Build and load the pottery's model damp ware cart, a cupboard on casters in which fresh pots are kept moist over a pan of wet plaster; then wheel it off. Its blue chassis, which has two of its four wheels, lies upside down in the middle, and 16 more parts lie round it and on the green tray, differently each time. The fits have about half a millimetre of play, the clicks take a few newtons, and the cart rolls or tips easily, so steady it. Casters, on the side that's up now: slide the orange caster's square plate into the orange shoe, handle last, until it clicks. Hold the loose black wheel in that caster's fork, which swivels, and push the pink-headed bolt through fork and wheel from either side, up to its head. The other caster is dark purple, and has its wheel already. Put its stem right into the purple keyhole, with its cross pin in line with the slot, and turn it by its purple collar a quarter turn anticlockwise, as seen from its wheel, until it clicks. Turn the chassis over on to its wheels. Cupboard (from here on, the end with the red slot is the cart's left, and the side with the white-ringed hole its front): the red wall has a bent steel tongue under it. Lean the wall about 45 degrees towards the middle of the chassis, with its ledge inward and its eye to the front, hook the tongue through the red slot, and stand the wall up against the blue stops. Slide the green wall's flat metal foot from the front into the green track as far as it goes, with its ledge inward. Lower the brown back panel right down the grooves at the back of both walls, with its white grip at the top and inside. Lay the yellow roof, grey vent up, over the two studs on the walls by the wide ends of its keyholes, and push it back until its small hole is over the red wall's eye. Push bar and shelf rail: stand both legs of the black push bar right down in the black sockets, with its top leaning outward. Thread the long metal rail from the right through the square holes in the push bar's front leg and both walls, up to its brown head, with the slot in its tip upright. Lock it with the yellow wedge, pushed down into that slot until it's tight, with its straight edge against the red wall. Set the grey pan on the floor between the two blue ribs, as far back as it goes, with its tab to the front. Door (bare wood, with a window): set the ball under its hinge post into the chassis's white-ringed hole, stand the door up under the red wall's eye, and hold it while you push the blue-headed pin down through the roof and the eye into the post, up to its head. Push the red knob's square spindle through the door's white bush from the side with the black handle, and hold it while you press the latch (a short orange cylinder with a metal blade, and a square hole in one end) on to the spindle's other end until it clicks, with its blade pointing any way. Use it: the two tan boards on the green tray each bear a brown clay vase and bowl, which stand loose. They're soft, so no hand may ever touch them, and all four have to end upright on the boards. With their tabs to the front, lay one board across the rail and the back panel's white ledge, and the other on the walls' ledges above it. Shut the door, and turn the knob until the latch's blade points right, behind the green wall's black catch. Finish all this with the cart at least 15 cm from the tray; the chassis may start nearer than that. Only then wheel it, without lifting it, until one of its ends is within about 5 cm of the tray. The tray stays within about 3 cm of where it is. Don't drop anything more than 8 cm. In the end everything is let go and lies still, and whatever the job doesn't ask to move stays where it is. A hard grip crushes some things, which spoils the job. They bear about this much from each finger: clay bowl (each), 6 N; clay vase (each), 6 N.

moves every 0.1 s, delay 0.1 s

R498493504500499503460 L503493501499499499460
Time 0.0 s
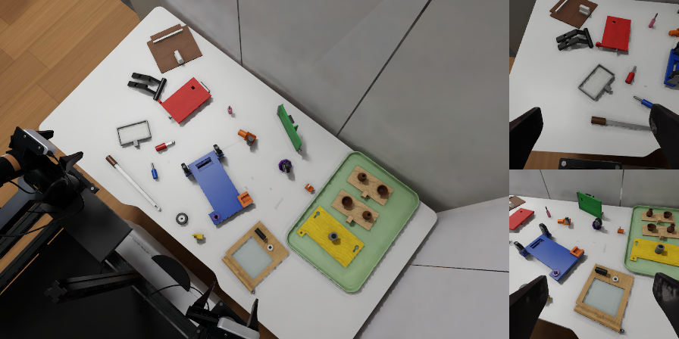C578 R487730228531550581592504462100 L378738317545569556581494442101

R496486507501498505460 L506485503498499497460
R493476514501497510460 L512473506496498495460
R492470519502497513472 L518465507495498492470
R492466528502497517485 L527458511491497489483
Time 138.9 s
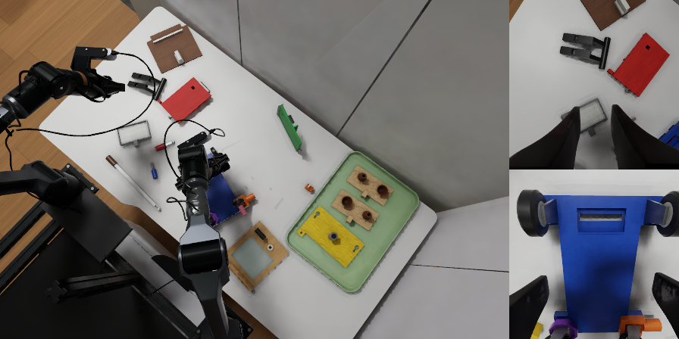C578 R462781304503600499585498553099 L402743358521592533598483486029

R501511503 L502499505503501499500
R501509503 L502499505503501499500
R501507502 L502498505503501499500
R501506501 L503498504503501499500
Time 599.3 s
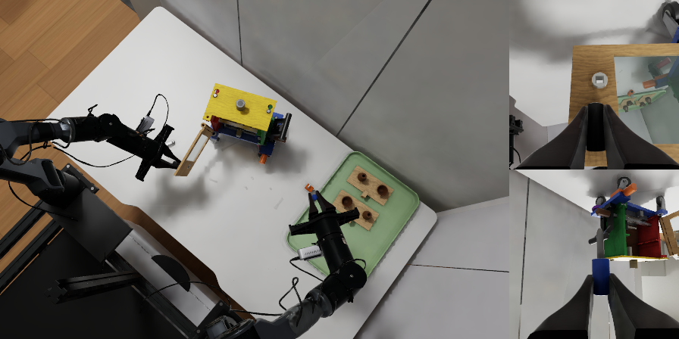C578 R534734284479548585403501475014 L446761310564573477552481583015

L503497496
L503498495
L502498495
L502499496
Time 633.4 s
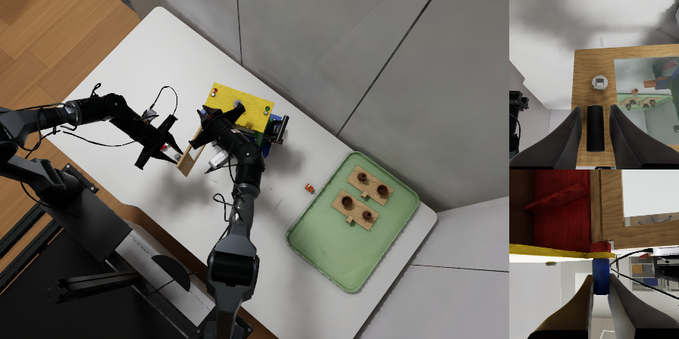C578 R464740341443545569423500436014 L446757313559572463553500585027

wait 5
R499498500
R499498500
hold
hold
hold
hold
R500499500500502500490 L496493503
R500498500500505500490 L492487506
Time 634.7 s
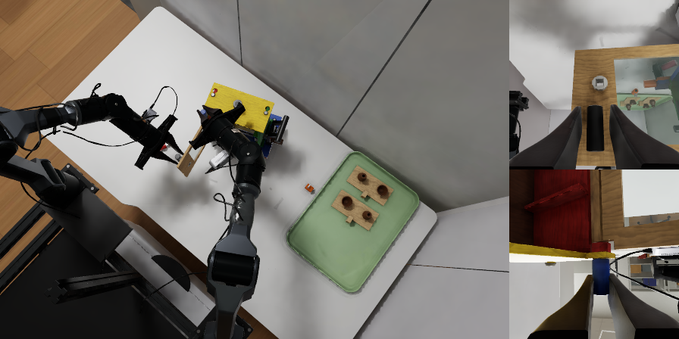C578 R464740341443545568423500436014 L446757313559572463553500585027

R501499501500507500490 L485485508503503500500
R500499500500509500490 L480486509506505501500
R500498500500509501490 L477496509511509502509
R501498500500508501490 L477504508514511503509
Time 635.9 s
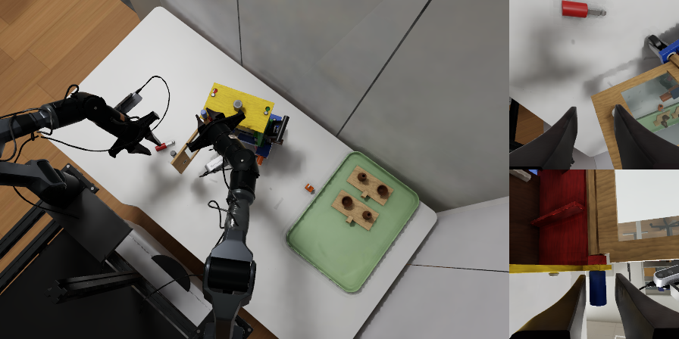C578 R465742339450548572418499443029 L428760322544588481578472555035

R533465485504499496500 L487512509518517503500
R537465489504498494500 L489510509517515503500
R534468493504497494500 L491508507514513502500
R536469494504497492500 L492507507513513502500
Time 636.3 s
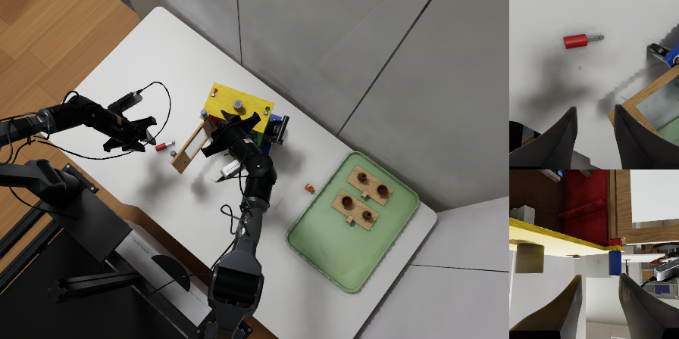C578 R476736334451549572419504442035 L423763324539592491587466535035

R538471493503498491500 L493506506513513502500
R541473493502498490500 L493506506513513502500
R529478494501499493500 L495505504509510501500
R530486493500500494500 L496505505509510501500
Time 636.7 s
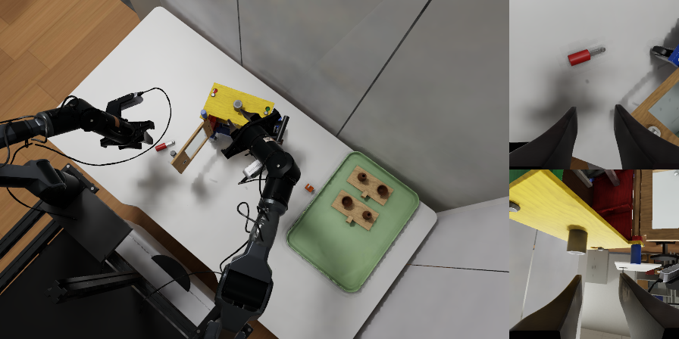C578 R487730333453553570422511439035 L421764326537593497591465521035

R533493492499500493500 L496504505510511502500
R538495491498500491500 L495505507512512502500
R530493494499501493500 L496504505509510501500
R530497492499501494500 L496504505509510501500
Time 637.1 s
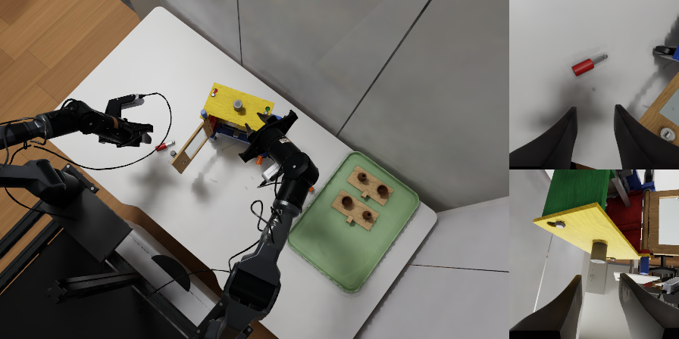C578 R500730330457560568424516437035 L419766328535594502593465506035

R531501490498501494500 L496503505510511502500
R535505489497501493500 L495504506512512502500
R527501492499501494500 L497503505510510502500
R527504491499500494500 L498503505509510501500
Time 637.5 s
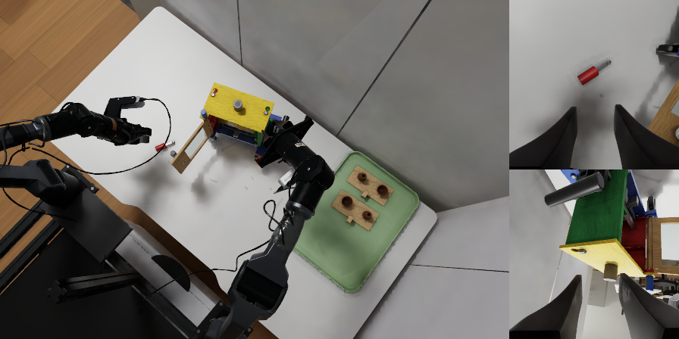C578 R510734326462566565424517437035 L417767329533594508594467493035

R529507490499500493500 L498502505510511502500
R531511488498500493500 L497503506511513502500
R524506491499500494500 L497502505509510502500
R523508490499499495500 L498502505509510501500
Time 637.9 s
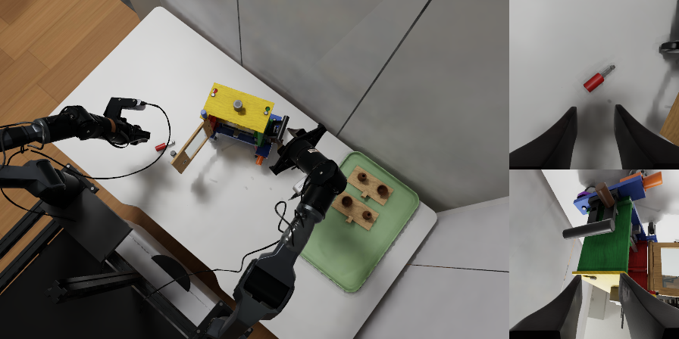C578 R519739322466571561425518436035 L416768331532594513593470481035

R524511488498499495500 L498502505510511502500
R527516486498499494500 L498503506511513502500
R521510490499499495500 L499502505509510502500
R520513489499499496500 L499502504509511501500
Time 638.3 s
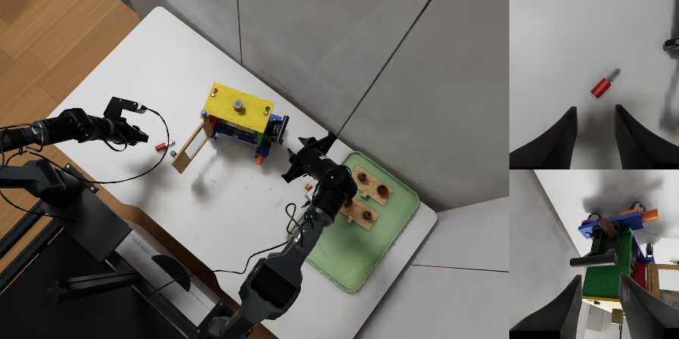C578 R527746317468576557427519435035 L415768333532593518591475468035

R520518486498498497500 L499501505510512502500
R521523483497497496500 L499502505511513502500
R515516487498498497500 L500501504509510502500
R515517486498498497500 L501501504509511501500
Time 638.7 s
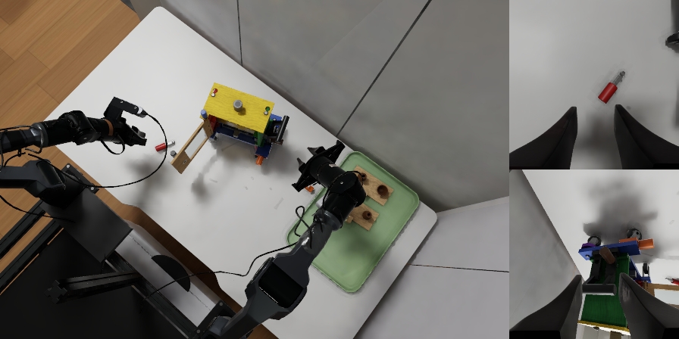C578 R534754312470579553429518432035 L413769334532592523588480457035

R516519484498498498500 L501501504509512501500
R518524481497497497500 L501501504511513502500
R514518486498498498500 L501501503508510502500
R514518485498498498500 L501501503509510501500
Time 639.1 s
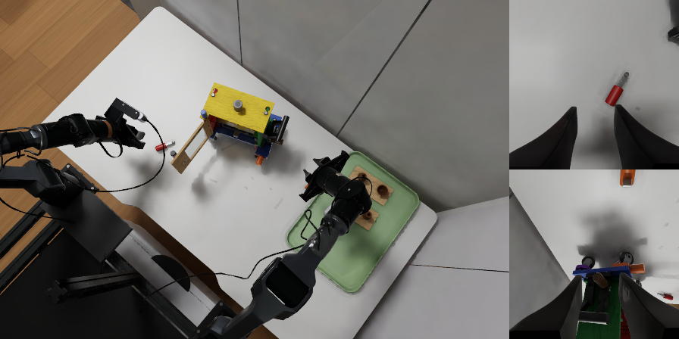C578 R539762306469582548431516429035 L413770336533590528582487445035

R514520483499497498500 L502501503509511501500
R515525480498497498500 L502501503510513501500
R515529478497496498500 L504502502511516502500
R516530477497497498500 L505503501512518502500
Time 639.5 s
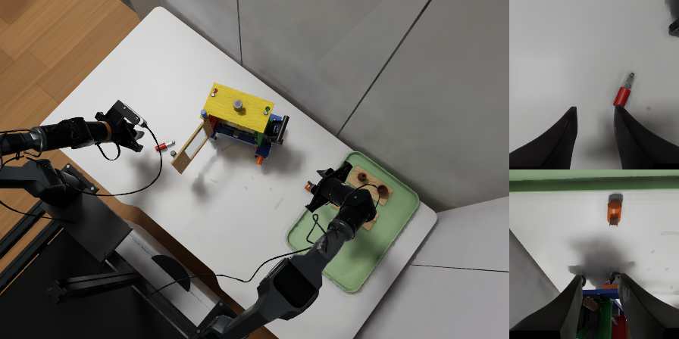C578 R542771300468584543434512426035 L412770337534588532576495435035

R512521484499498497500 L505503500510515501500
R509518489500498497500 L506507497509516501500
R506518494501498498500 L508510493508517500500
R503515500 L509519482503519500500
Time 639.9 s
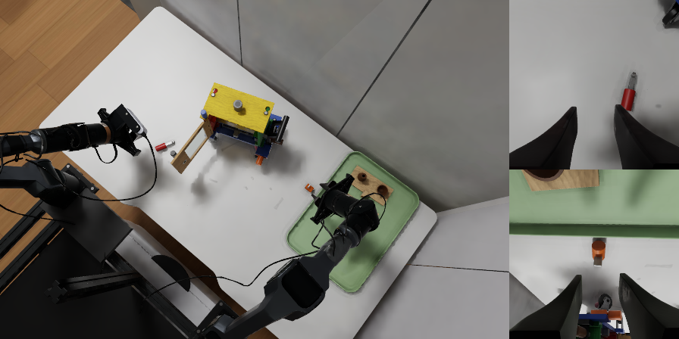C578 R545780293466586539436509424035 L413771338538585536563505423035

R500511504 L509524474498519500500
R500504507502501498500 L508521476496514500500
R501498507503501498500 L507519478495511500500
R502495507503501498500 L507517480495509500500
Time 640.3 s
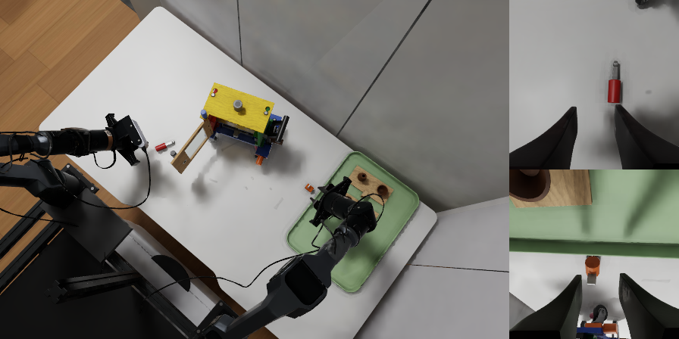C578 R545786292466586537438508422035 L415776333543585530550505413035

R501495507503501498500 L506517481495508500500
R501494507503501498500 L505515483495506500500
R501494507503501498500 L504512487496504500500
R501494507503501499500 L504510493498503500500
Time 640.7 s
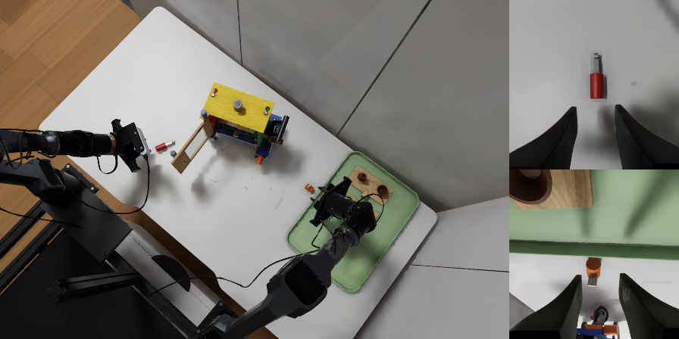C578 R545786292466587537437509423035 L416781328545587521542501409035

R500494507 L504509497
R501493507503501499500 L503508498
R501493507503501499500 L503507500500500500500
R501493507503501499500 L503507502
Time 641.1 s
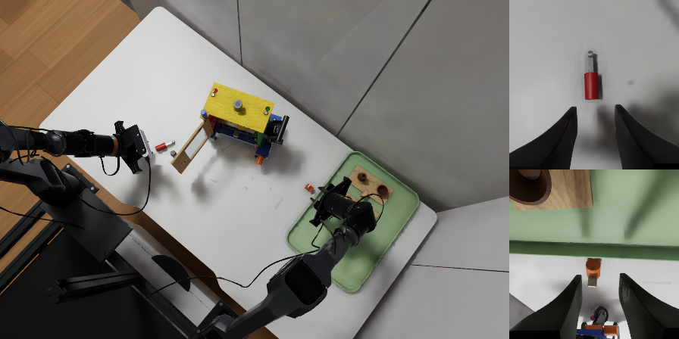C578 R545786292466587537437509423035 L417783327545587520540500408035

R501493507503501499500 L502507502501499500500
R501493507503501498500 L502506502
R501493506 L502504502
R501494505 L501503500
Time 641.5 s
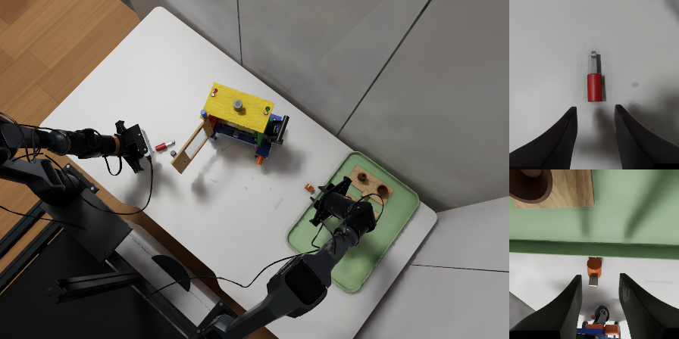C578 R545786292467586538437509423035 L417784328545587521541501409035

R500494504 L501502499
R500494503 L501502499
R500494503 L501502499
R500494503 L501502499
R501494503 L501502499
R501494503 L501502499
R501494503 L501502499
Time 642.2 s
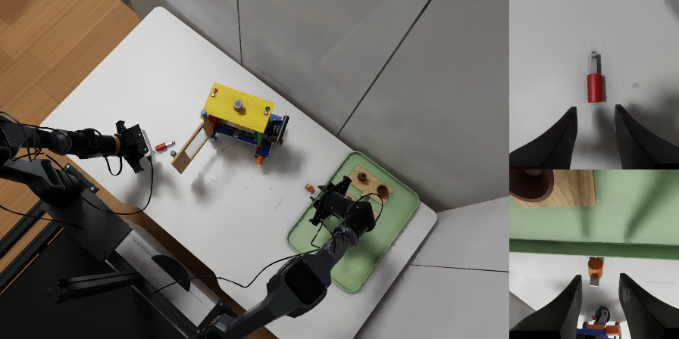C578 R545786293467586538437510423035 L418785328545587521541501409035

R501494503
R501494503
R501494503
R501494503
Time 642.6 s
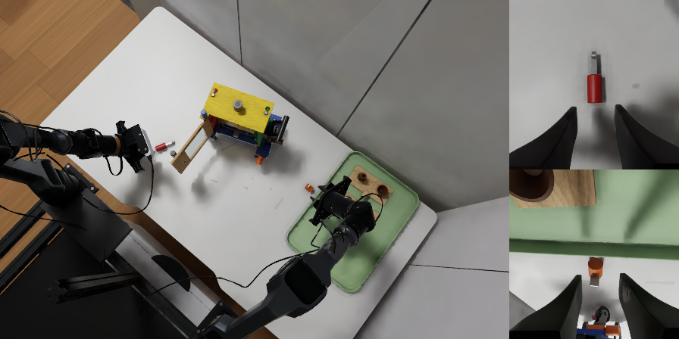C578 R545786293467586538437510423035 L418785328545587521542501409035

R500494503
R500496502
hold
hold
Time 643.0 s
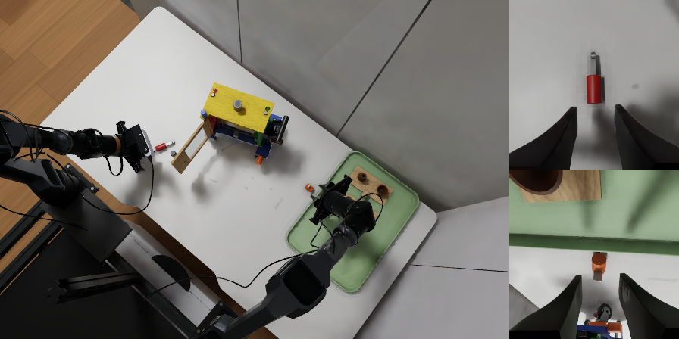C578 R545785293468586539437512423035 L418785328545587521541501409035

hold
R498504502497500501500 L500504501
R497507505495500503500 L502508503500500499500
R496511507493501504500 L503511504
R495514505491501504500 L504512505501500498500
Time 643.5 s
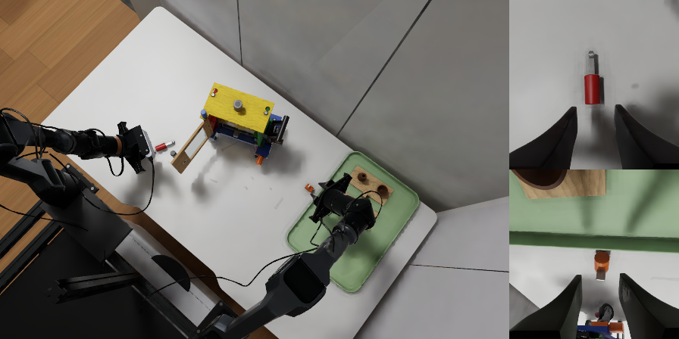C578 R545785295468586538437510423035 L418787328545587520540500408035

R494516503492500504500 L504512505
R494516502494500503500 L505511505
R496512500496500502500 L503507505
R497511500497500501500 L504505505
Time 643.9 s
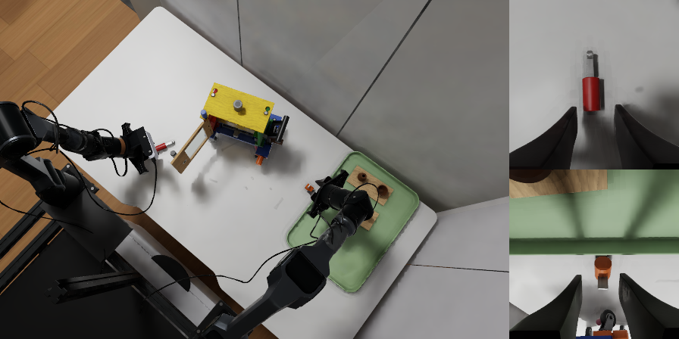C578 R543789297465587533436503423035 L420791328546586520540500408035

R498510501 L505505505
R498511501 L506505505
R500510501 L506502506
R500510501 L507502506
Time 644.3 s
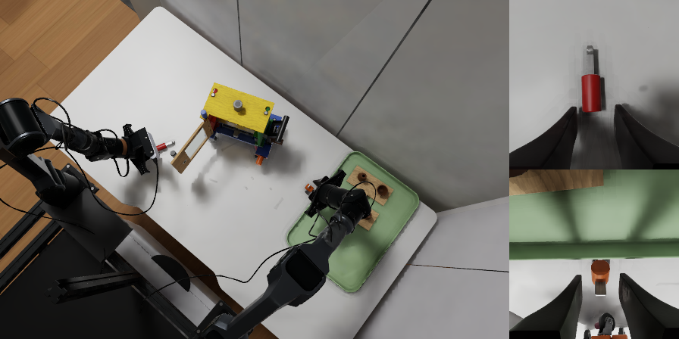C578 R542791297464588532436502423035 L420794328546587520540500408035

R499511501 L508503506
R498512501 L508504506
R498510500499500500465 L507501505501499498465
R499507499499500500465 L506499504501500498465
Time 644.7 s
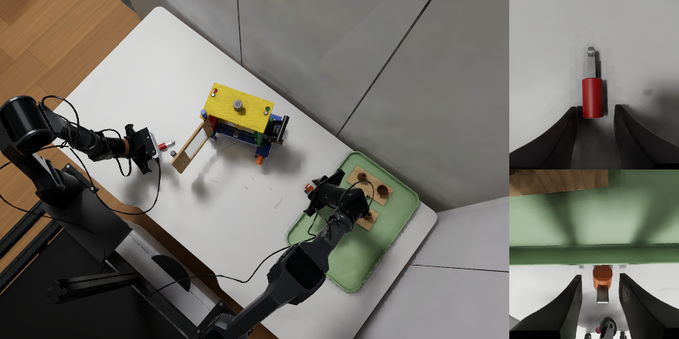C578 R542793298465588532436503423028 L421795329546587520541500409028

R499506499498500501479 L505498504501500498479
R499506499498500501484 L505498503500500499483
R499506499498500501484 L505498503500500499483
R499506498499500501484 L504498503500500499483
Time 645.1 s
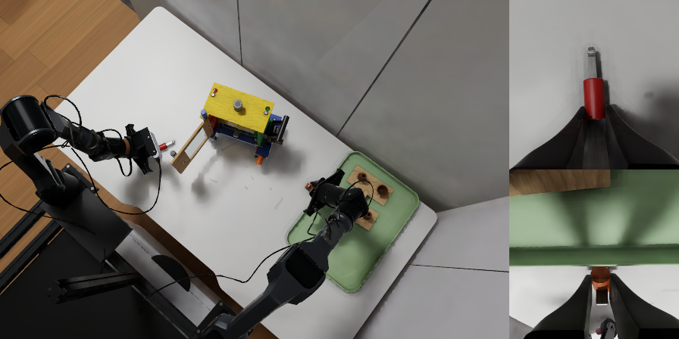C578 R542793298465588532436503423017 L421795329546586521541500409017

R499506498 L503498503
R499506498 L503498503
R499506498 L503498503
R499506498 L503498503
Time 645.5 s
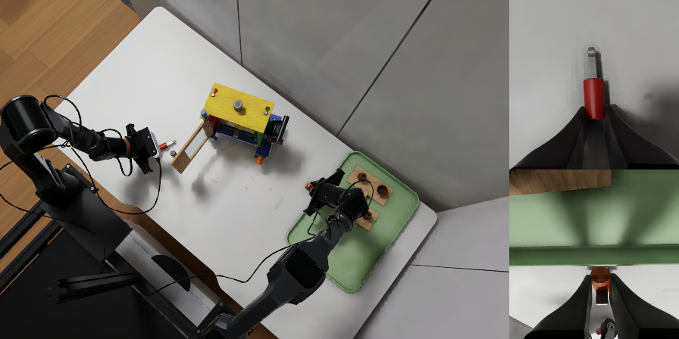C578 R542793299465588532436503423017 L421795329546586520541500409017

R499506498 L503499503
R499505498 L502499502
R499505498
R499505498
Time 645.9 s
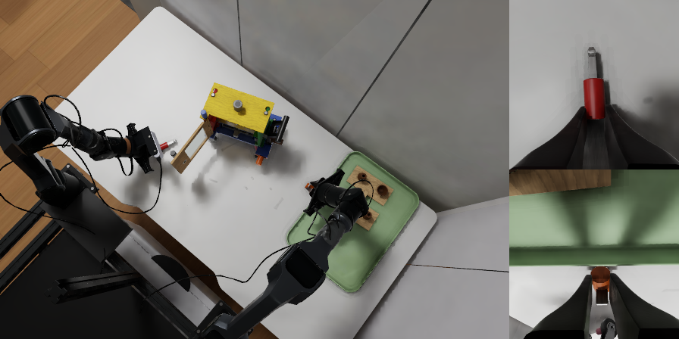C578 R542793299465588532436503423017 L422795330547586520541500409017

R499505498
R499505498
R499505498
R499504498499500501514
R499504498499500500511
R499504498499500500508
hold
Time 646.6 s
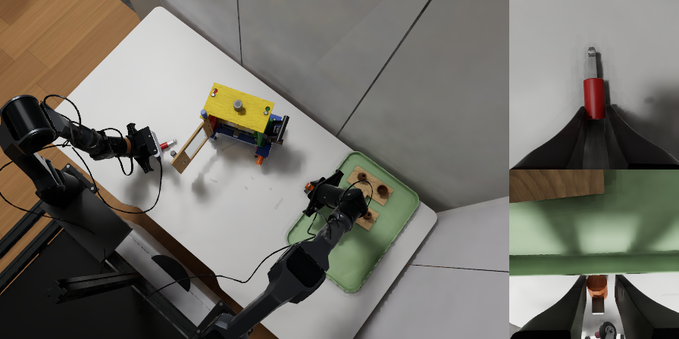C578 R541795298464588531436501423027 L422795330547586520541499409017

R501497500
R501497500
R501497500
R501497500
R501498500
R501498500
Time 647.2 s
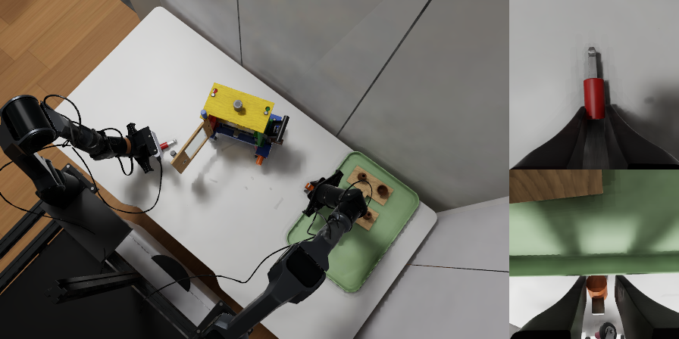C578 R541795298464588532436501424027 L422795330547586520541499409017

R501498501
R501498501
R501498501500499500473
R501498501500499500473
R501498501500499500484
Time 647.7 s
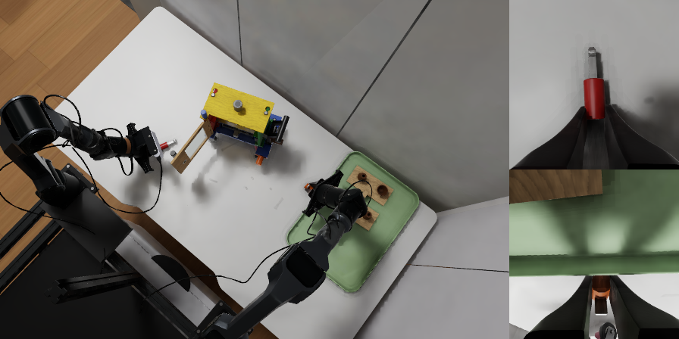C578 R541795298464588532436501424017 L422795330547586520541499409017

R501497501500499500484
R501497501500499500484
R501498501
R501498501
R500498501
R501497501
R500497501
R500498501
R500498501
R500497501
R501497501
R500498501
R500498501
R500497501
R500497501
R500498501
R500498501
R500497501
R500497501
R500498501
R500498501
R500498501
R500497501
R500497501
R500498501
R500497501
R500497501
R500490502 L501492499
R499483503 L502483497499501499490
R495471504 L498479503501502503490
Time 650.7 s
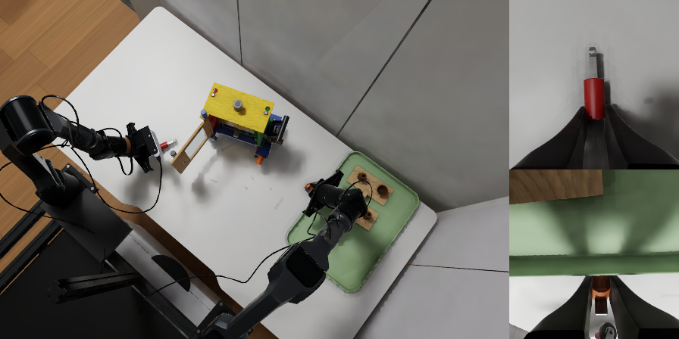C578 R541795298464588531436501423017 L422795330547586521541500409017

R492461506 L494480509504504507490
R482458509 L488487514506506511490
R474459510 L485493516506507514490
R473468509 L486497513506508513490
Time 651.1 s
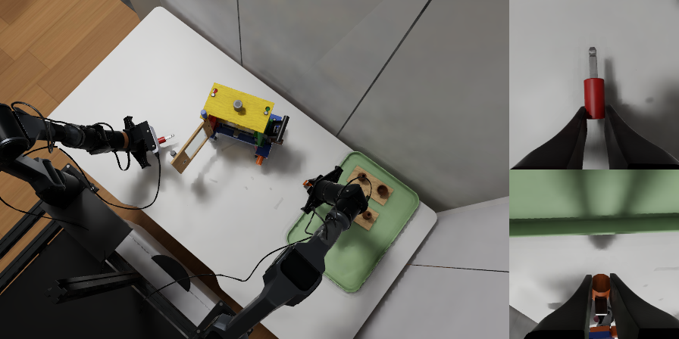C578 R539787299464588531436501423017 L421788332544587522539504408017

R468474506 L487498511504509513490
R464477505 L487498509503510513490
R462477505 L487498509501510513490
R461478506 L488499505499512512490
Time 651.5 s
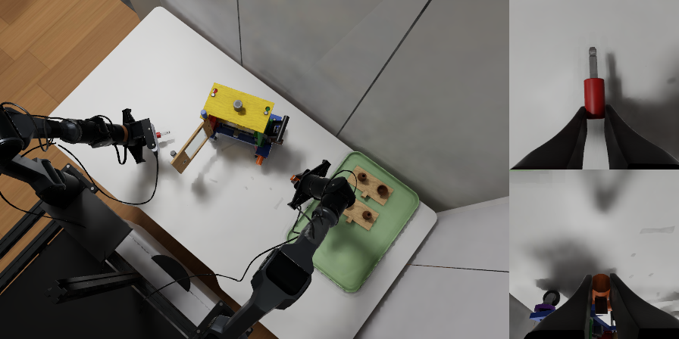C578 R529779301464588530437500423017 L417787337533592523528514405017

R460479505 L490499501497513510490
R460481504502501500490 L491499499496513509490
R459483504 L494498496495514508490
R458484504503500500490 L496497495494515507490
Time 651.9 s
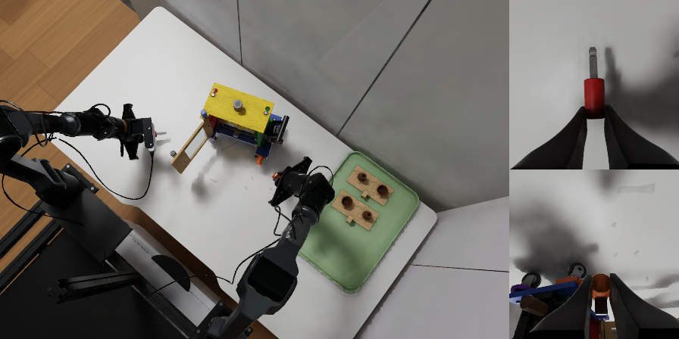C578 R514773302464589529437500422017 L413786338524596517511515402017

R458484504503500501490 L498496493493515505490
R457486504503501501490 L500496491492515503490
R457487504503501501490 L502495490492516501490
R457489504503501501490 L503495489492516501490
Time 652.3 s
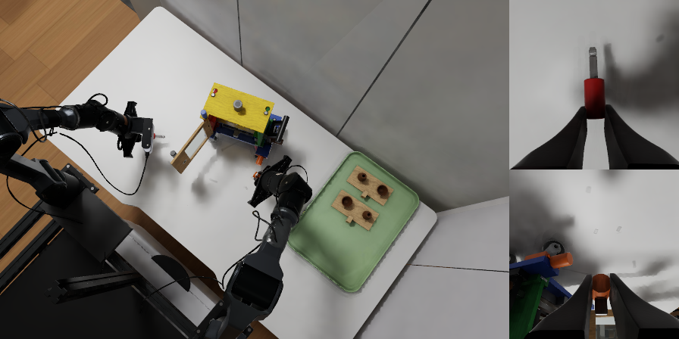C578 R500770302464588530438501421017 L413784337521597507494508401017

R456490505503501502490 L505494488492516499490
R456492506502501502490 L507493487491515498490
R456492506502501502490 L508492487491515497490
R456493506502501502490 L510491487492515495490
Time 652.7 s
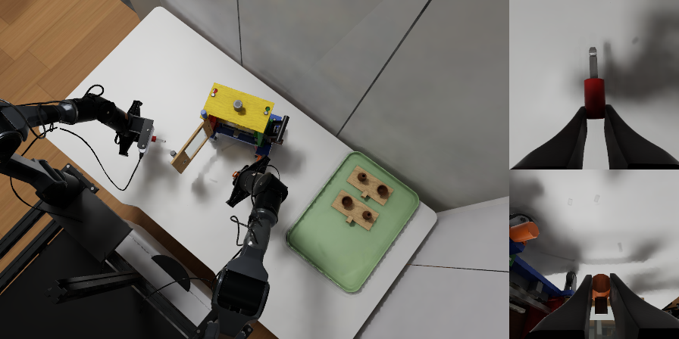C578 R485769302463588530439502421017 L415781335524597497477502403017

R455494506503501502490 L511491487492516494490
R458495506503501502490 L511491487492515494490
R458495507502502503490 L514488486492516492490
R460494508502502503490 L515486486492516490490
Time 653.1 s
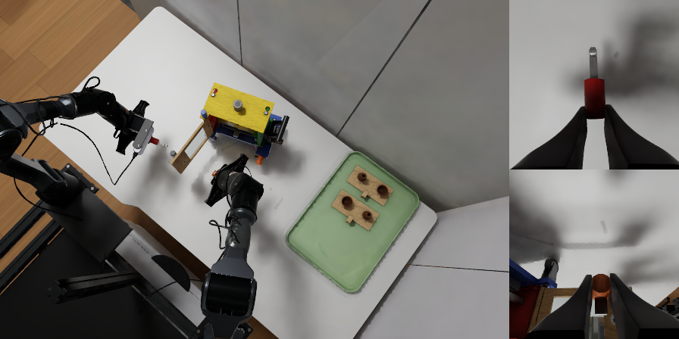C578 R471769303462587531440502420017 L418777333529595486461498408017

R469493507502502502490 L513488488493513492490
R474494509 L514488488494512491490
R478495511 L514488488495511491490
R483495511 L512490490495510492490
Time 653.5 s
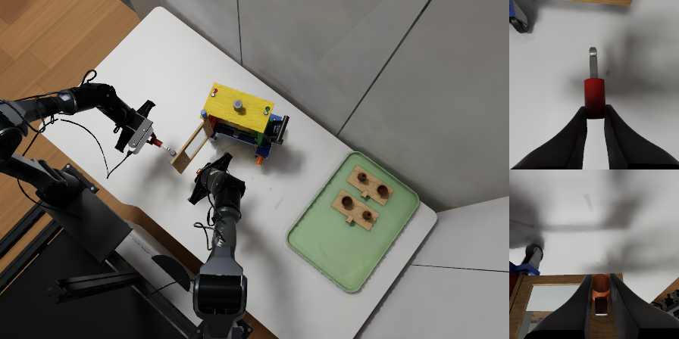C578 R461768304461587532439502421017 L423773331535591477448498414017

R488496511 L511492490496508494490
R492496510 L511493490496506496490
R494496509 L510494489496505497490
R495496508 L509495489496504497490
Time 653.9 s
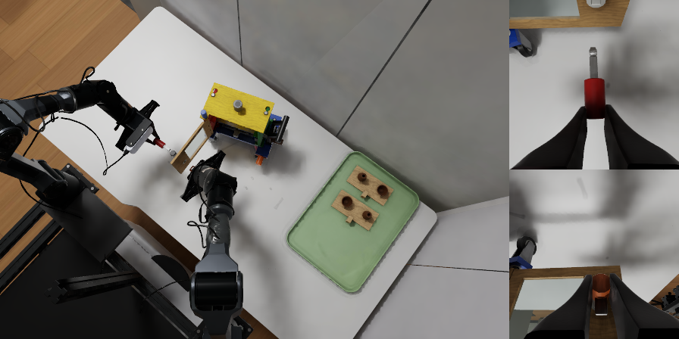C578 R457768306461587532438502421017 L426770330539588473442501418017

R496496507 L507497489496504498490
R498496507 L507498489497503498490
R499496506 L508498489497502499490
R499496506 L509498489497502499490
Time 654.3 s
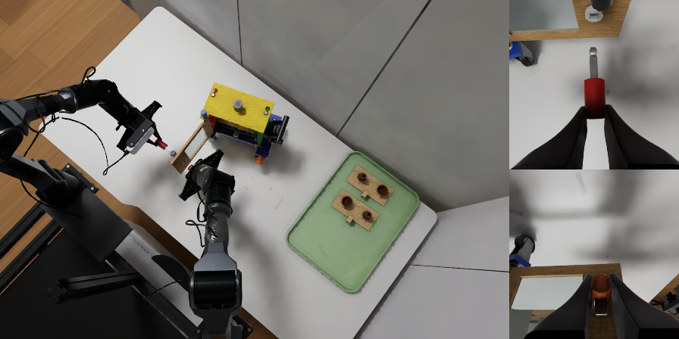C578 R456768307461587532438502421017 L428768328540587471440501420017

R499496505 L508498491
R499496505 L506499492
R499496505 L504500493
R499496505 L503500494
